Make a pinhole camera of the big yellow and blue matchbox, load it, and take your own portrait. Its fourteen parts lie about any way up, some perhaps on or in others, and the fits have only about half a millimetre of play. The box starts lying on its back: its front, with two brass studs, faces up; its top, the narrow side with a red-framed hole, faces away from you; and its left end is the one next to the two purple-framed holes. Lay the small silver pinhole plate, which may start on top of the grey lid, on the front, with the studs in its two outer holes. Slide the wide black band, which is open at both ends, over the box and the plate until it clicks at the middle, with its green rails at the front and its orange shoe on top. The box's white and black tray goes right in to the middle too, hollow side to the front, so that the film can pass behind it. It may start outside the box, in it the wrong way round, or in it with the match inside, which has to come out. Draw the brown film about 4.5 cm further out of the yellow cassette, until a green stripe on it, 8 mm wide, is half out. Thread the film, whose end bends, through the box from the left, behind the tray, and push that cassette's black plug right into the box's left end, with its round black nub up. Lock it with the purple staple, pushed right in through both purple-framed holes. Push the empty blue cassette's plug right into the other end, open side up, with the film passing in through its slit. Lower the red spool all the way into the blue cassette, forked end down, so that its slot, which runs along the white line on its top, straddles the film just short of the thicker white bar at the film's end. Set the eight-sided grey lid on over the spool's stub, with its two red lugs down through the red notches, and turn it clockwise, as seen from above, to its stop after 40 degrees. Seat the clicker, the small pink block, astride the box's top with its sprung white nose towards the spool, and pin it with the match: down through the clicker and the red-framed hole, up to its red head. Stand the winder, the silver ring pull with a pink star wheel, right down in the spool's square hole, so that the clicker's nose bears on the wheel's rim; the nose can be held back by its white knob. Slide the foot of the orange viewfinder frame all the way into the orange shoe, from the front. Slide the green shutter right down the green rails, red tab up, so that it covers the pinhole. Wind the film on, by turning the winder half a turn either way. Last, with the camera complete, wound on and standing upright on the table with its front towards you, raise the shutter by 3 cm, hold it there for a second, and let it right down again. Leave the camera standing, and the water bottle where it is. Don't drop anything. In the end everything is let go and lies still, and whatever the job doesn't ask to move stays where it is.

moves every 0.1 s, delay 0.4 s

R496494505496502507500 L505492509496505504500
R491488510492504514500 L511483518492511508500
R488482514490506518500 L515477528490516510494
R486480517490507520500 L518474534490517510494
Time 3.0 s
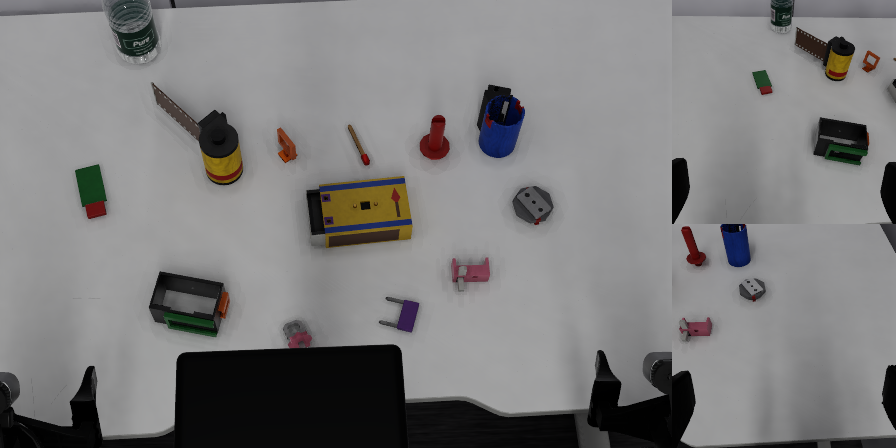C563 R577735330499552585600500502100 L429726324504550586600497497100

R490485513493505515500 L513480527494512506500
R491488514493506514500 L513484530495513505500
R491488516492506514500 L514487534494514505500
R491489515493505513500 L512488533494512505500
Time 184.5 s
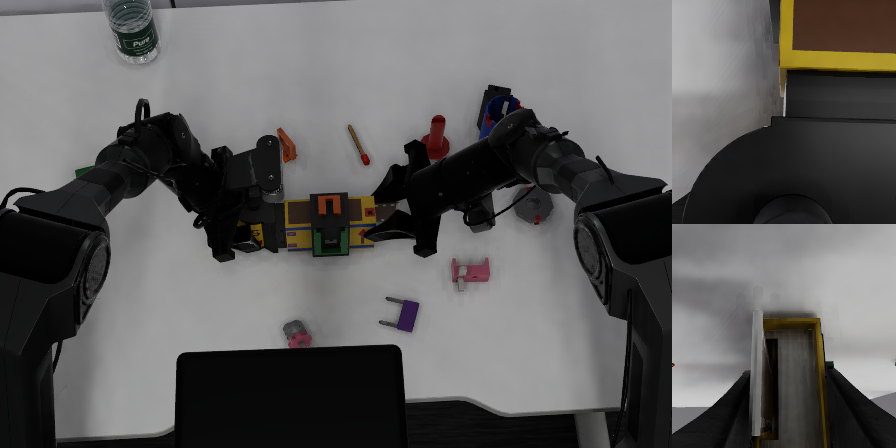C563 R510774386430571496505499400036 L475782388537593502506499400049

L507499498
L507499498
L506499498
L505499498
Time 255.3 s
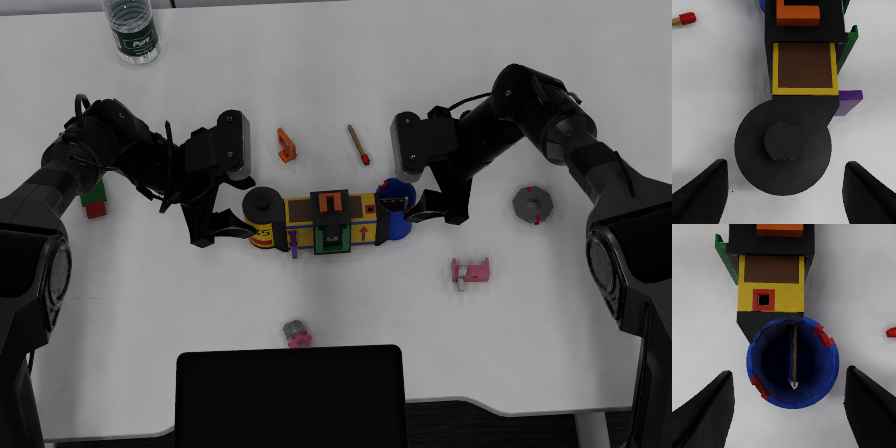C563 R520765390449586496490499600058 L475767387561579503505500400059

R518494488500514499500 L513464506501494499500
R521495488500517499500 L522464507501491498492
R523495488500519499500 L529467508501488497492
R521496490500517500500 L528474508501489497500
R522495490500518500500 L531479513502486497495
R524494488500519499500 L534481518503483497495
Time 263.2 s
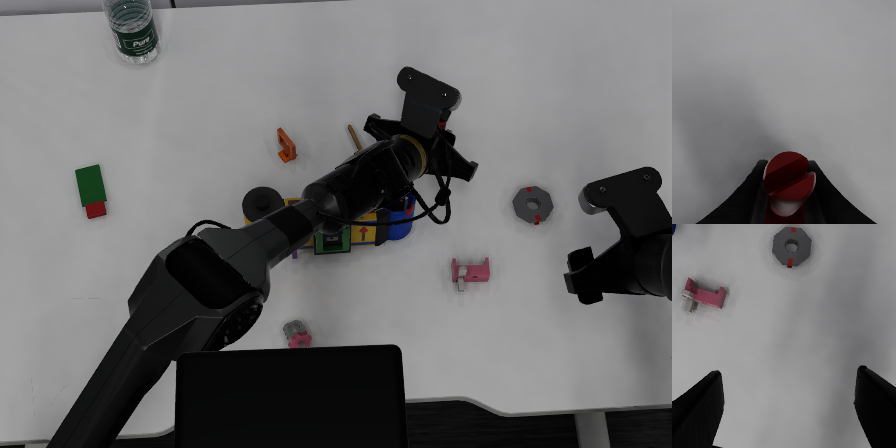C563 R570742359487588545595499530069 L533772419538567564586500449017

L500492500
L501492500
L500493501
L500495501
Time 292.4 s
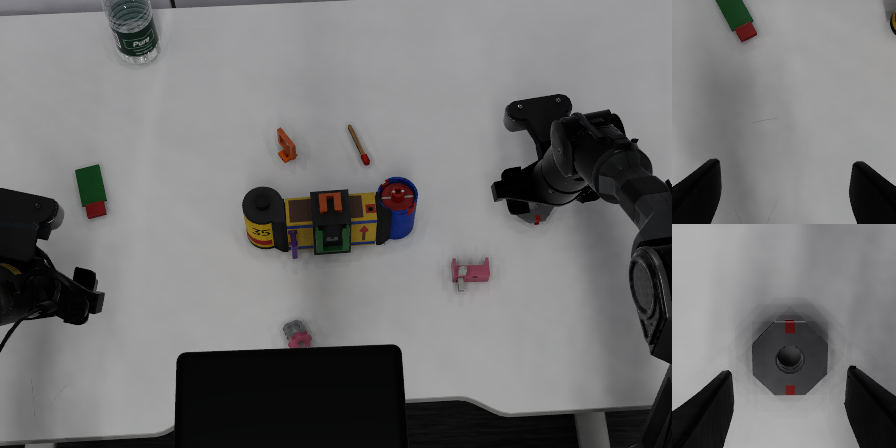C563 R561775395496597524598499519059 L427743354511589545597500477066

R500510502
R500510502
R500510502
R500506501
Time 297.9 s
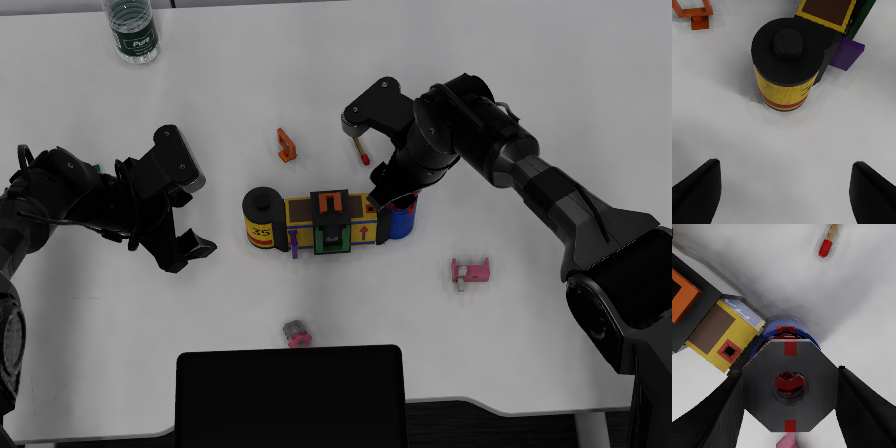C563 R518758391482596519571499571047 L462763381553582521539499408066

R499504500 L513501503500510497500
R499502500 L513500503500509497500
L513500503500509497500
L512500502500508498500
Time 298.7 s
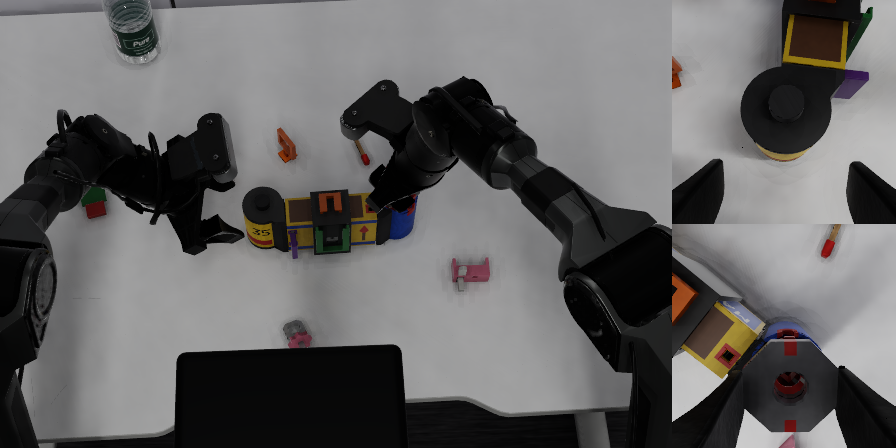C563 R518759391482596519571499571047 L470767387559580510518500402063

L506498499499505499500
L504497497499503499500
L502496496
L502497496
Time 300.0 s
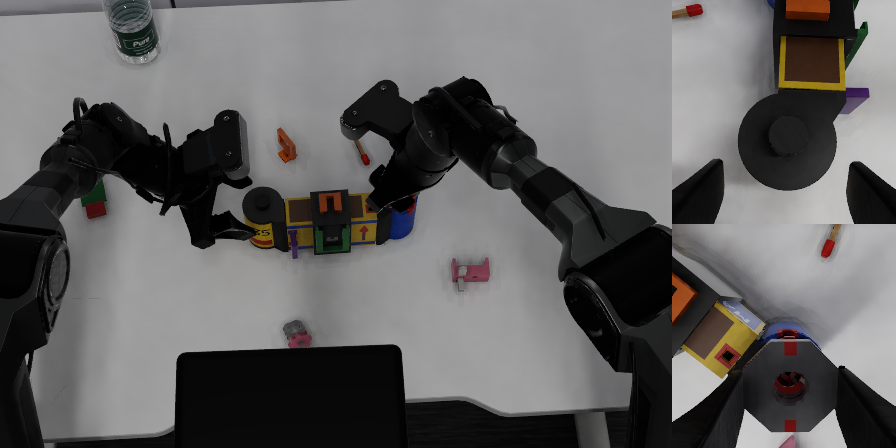C563 R518759391482596519571499571047 L474768388561579505510499400063

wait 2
L504506500
L507512500
L508513501
L508516502500500500500
L506516502
L506515502
L505513502
L505513502
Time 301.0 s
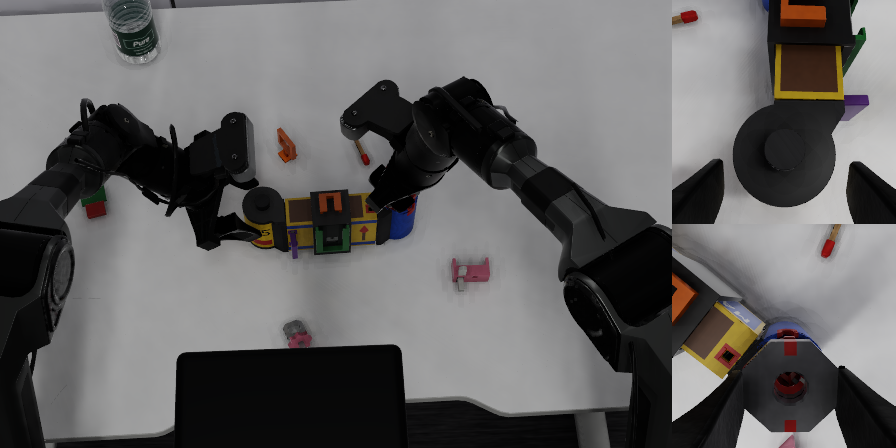C563 R518759391482596519571499571047 L476769388561579504508500400063

L505513502
L505514502
L503513501
L502510502
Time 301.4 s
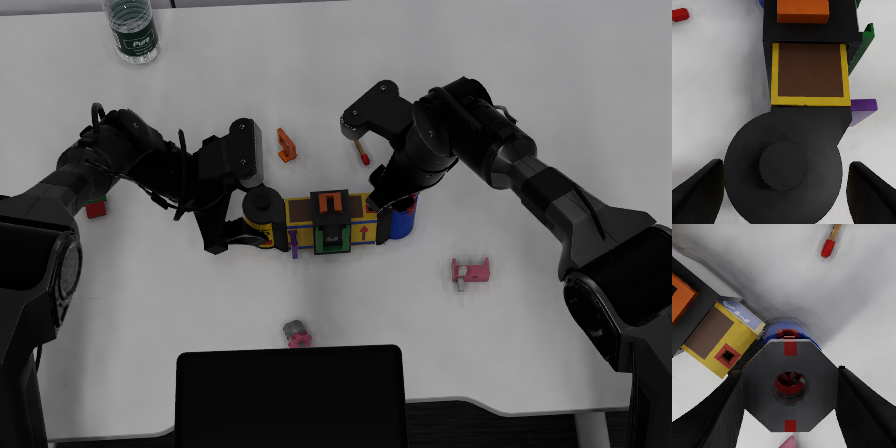C563 R518759391482596519571499571047 L478772388561579504507500400063

L500508501
L500507501
L500506501
L500507501
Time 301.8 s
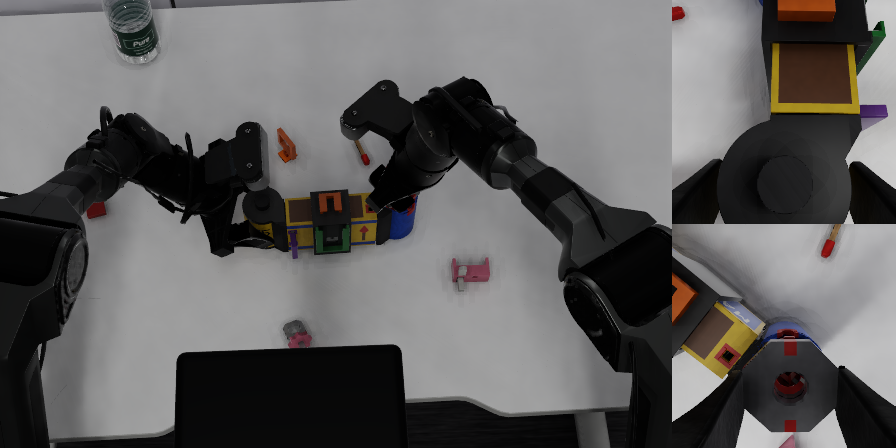C563 R518759391482596519571499571047 L479774388561579504507500400063

L500506500
L500504500
L500502499
hold
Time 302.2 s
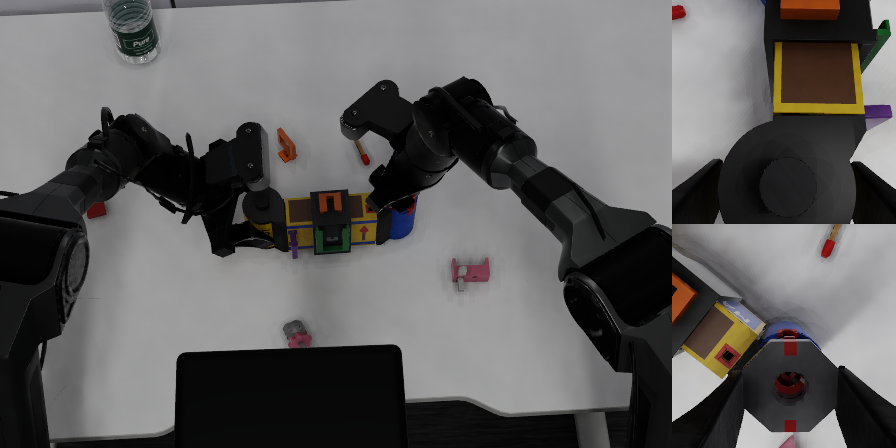C563 R518759391482596519571499571047 L479775388561579505508500400063

hold
L499500500500500500474
L500500500500500500474
L500500500500500500487
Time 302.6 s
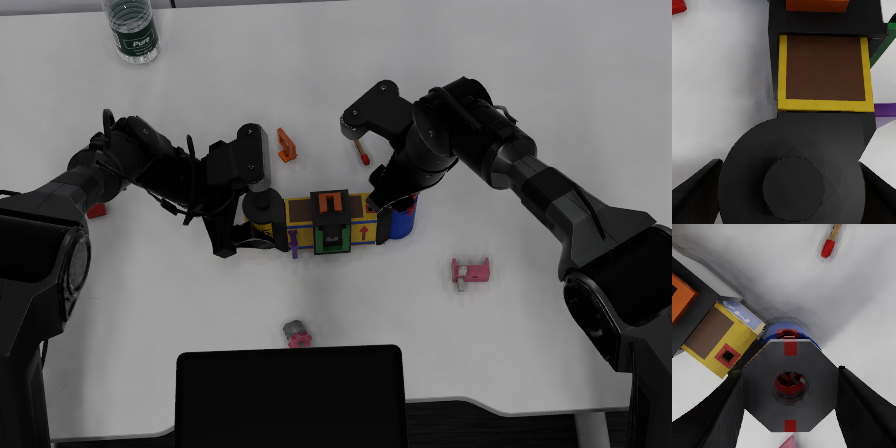C563 R518759391482596519571499571047 L479776388561579505508500400063

L500500500500500500489
L500500500500500500489
L500500500500500500489
hold
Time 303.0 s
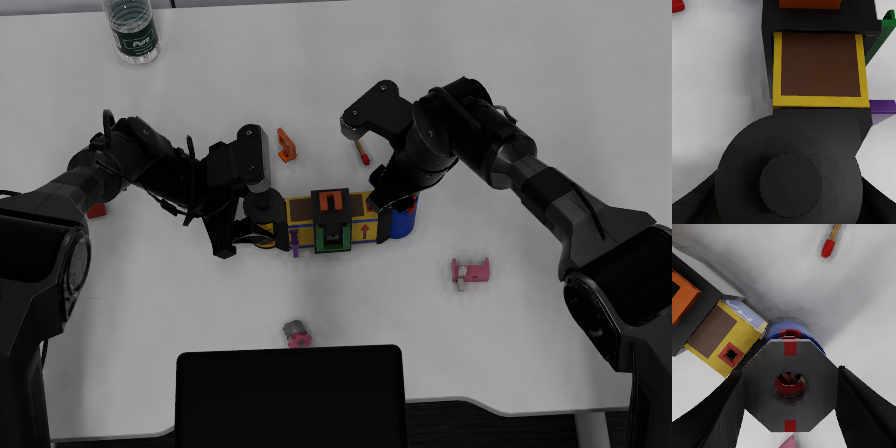C563 R518759391482596519571499571047 L479776388561579505508500400049

hold
hold
hold
R501501501
R502503501
R501502501
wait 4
R501500502
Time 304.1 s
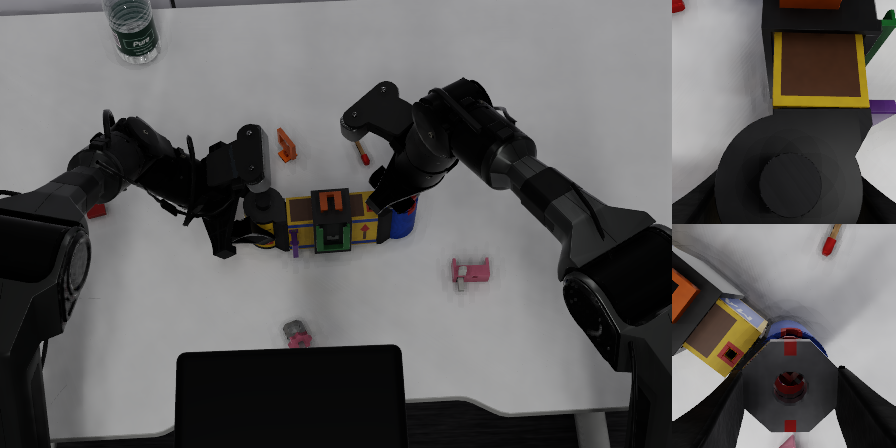C563 R518760391482597519571499571047 L479776388561579505508500400049

R502500502500499500490
R502500502
R502500501
R502499502
R502499502
R502499502
R502499502
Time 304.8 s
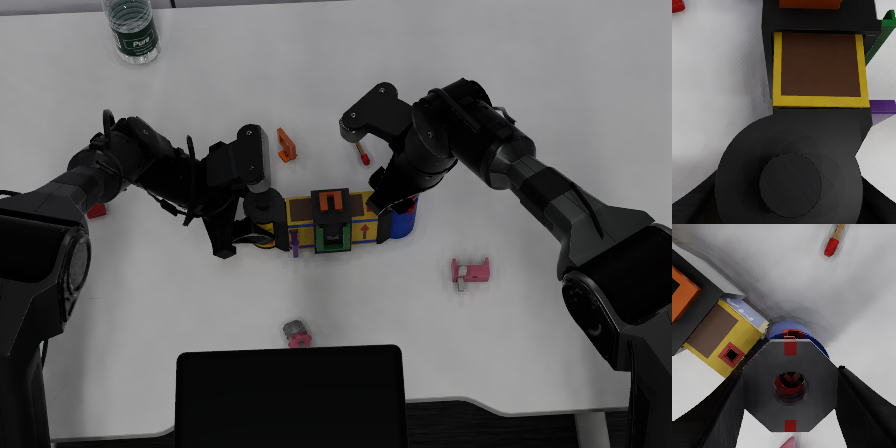C563 R518760391482597518570500572047 L479776388561579505508500400049

hold
hold
hold
hold
R499501500
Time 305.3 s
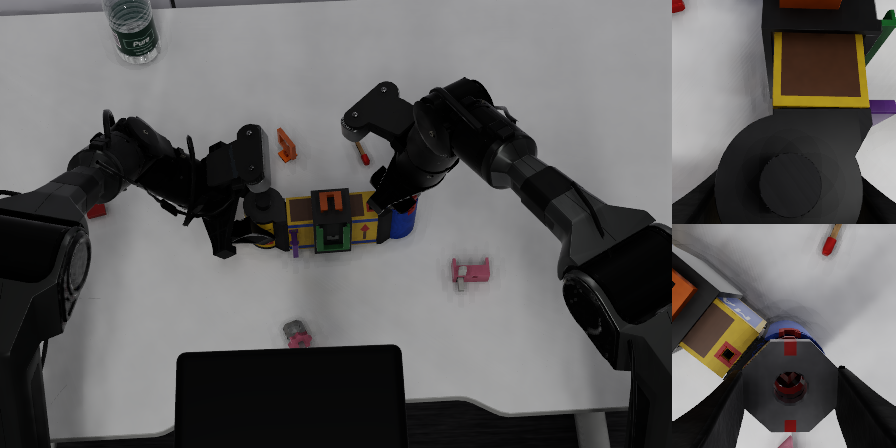C563 R518760391482597518570500571047 L479776388561579505508500400049

R499504499499501499490
R500506499
R499506499
R499504499
R500503499
R499503499
R499503499
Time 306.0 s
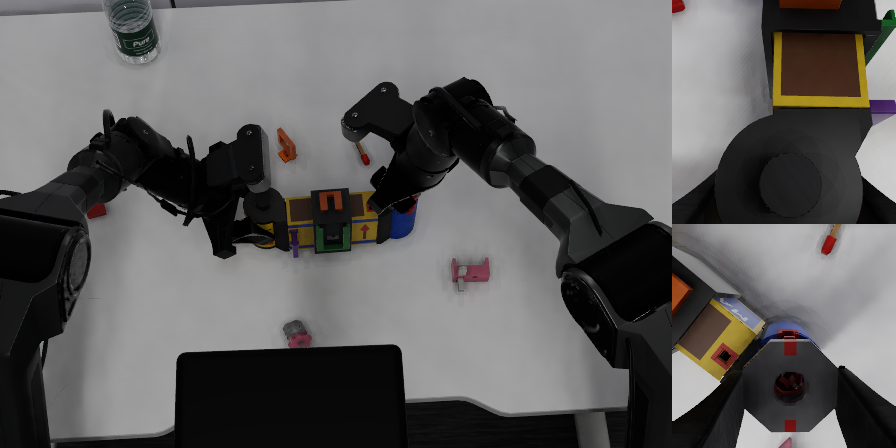C563 R518761391482597518570500571047 L479776388561579505508500400049

R500503499
R500503499
R499502499
R499502498
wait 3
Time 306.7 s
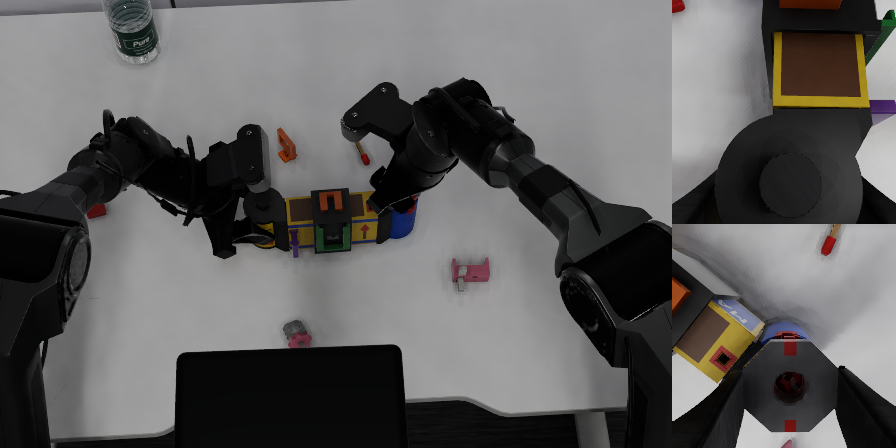C563 R518762391482597518571500571048 L479776388561579505508500400049

hold
hold
hold
R499501500
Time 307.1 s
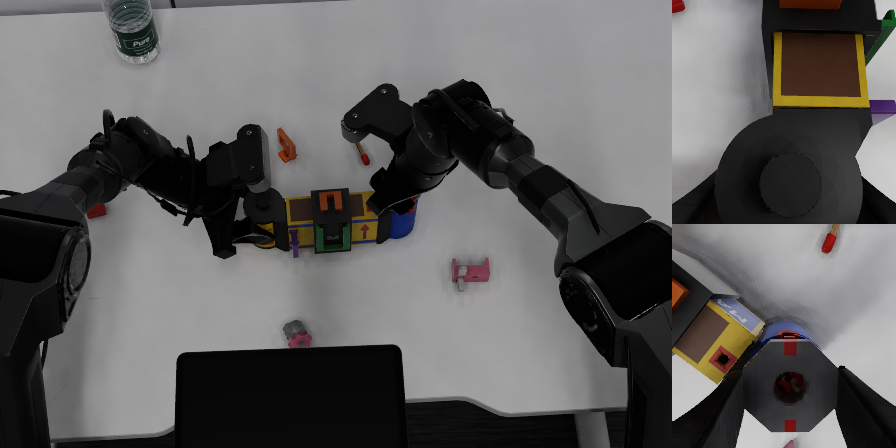C563 R518762391482597518571500570048 L479776388561579505508500400049

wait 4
R500503500
R500505500
R500507500
R500508500
R500507500
R500505500
hold
R500502499
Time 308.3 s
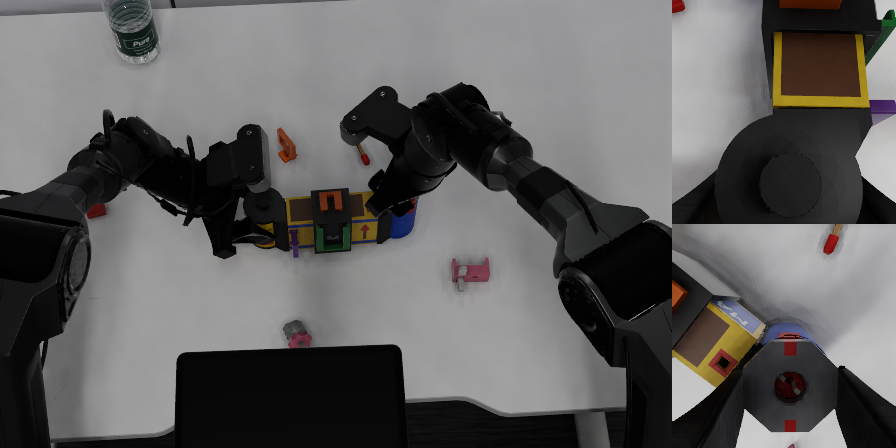C563 R518764391482597518571500570048 L479776388561579505508500400049

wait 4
R500501500499506500490
R499501500499513500490
R499502499499518500490
R499501500499521500490
R499501500499522501490
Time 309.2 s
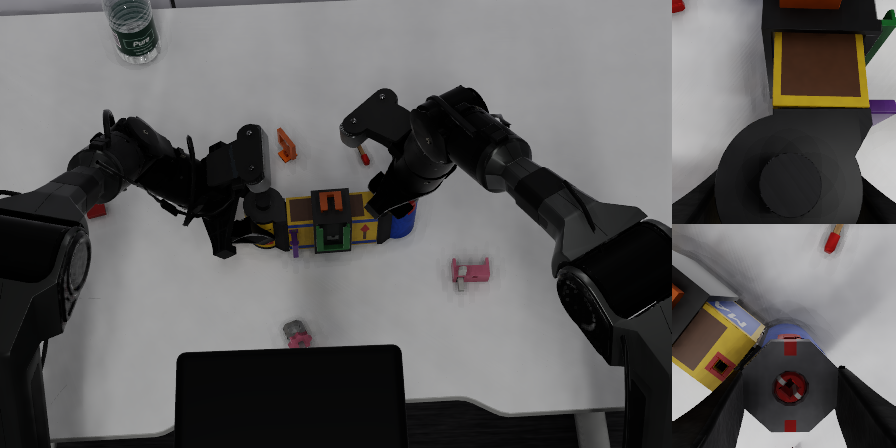C563 R518764391482597519572500570048 L479776388561579505508500400049

R499501499498522501490
R498501499498522501490
R498501499498522500490
R498502499499522500490
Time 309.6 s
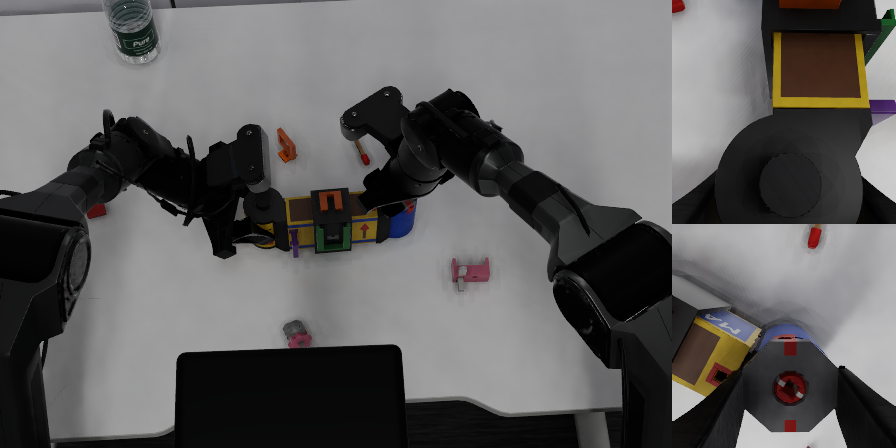C563 R518764391486597522583499556048 L479776388561579505508500400049

R497501499499522501490
R497501499499522501490
R497501499498522501490
R497501499498514501490
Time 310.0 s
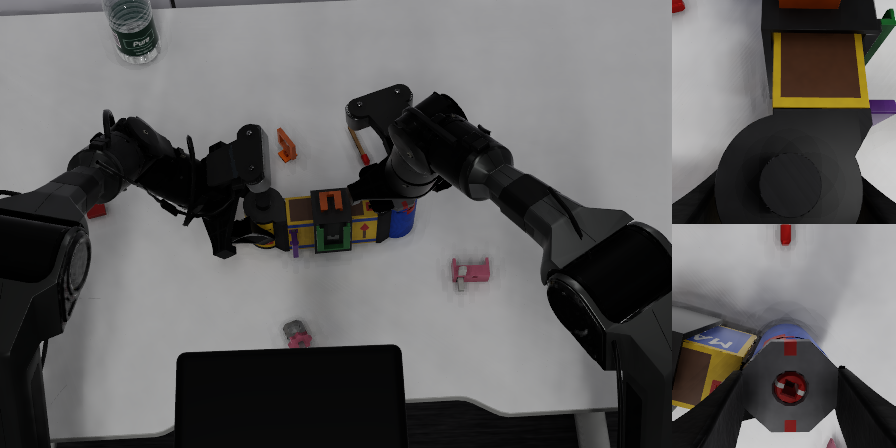C563 R517764392493597524595499532048 L479776388561579505508500400049

R497501499499505500490
R498501499
R500500499
hold
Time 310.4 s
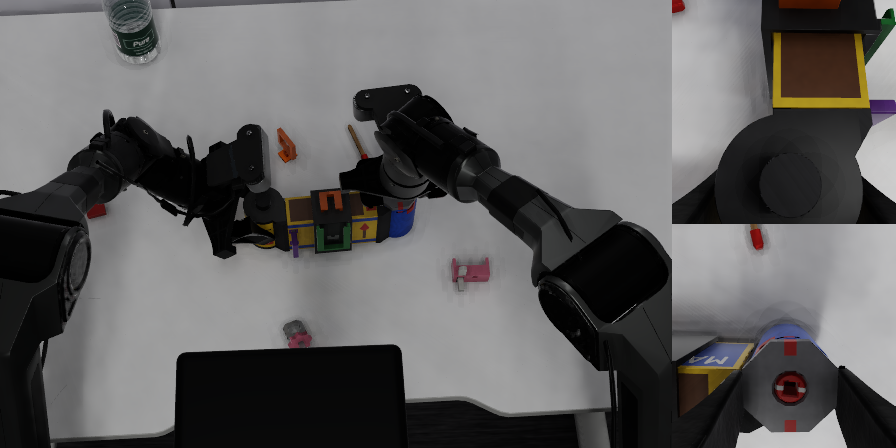C563 R517764392498597525600499510048 L479776388561579505508500400049

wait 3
R499500499499500500514
R500500499499500500511
R500500499499500500507
hold
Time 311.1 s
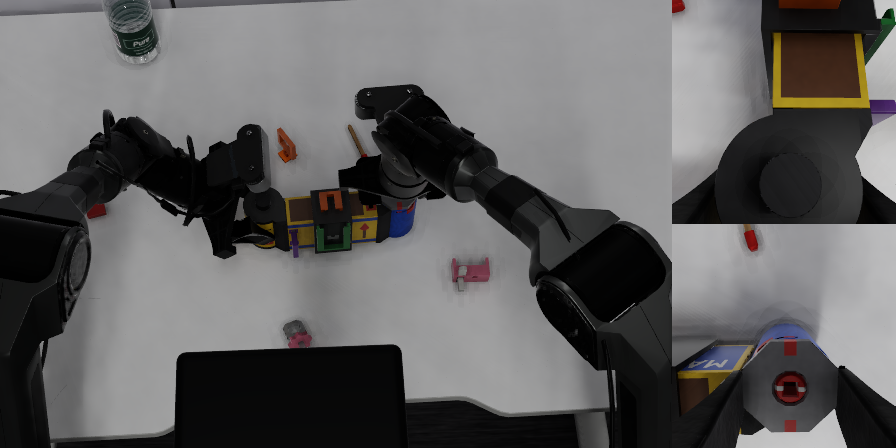C563 R517764392498597525600499509048 L479776388561579505508500400049

hold
hold
R500489498
R501478495
